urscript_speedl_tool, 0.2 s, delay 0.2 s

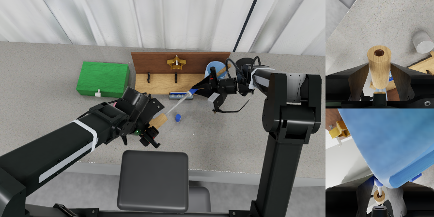R 111 684 351, -93 36 8, 30 86 -41, 20. L -61 659 192, 29 94 18, -68 7 73, 40. Camera 814, -1 93 37, 100 2 0

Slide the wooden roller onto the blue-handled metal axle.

speedl(in_tool([-0.002, -0.005, 0.001, 0.02, -0.01, 0.01]), a=5) # right
rq_move(241) # right
speedl(in_tool([-0.001, 0.002, 0.002, -0.01, -0.01, 0.00]), a=5) # left
rq_move(175) # left
